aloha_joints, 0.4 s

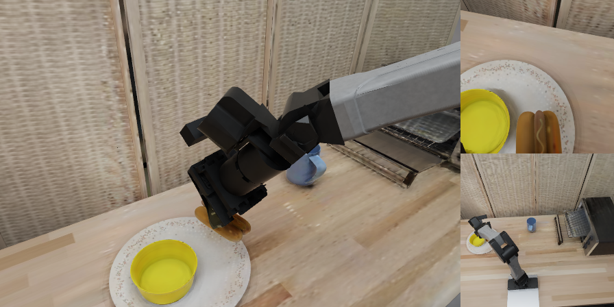R joints 42 99 73 -27 19 22, 338 249 123, 63 13 -76, 23 -97 2, 43. Camera -2 468 497, 71 -48 -52, -55 -84 2
[0.727, 1.733, 1.272, -0.476, 0.326, 0.384, 0.59]

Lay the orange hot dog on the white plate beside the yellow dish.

[0.671, 1.897, 1.242, -0.256, 0.287, 0.328, 0.44]
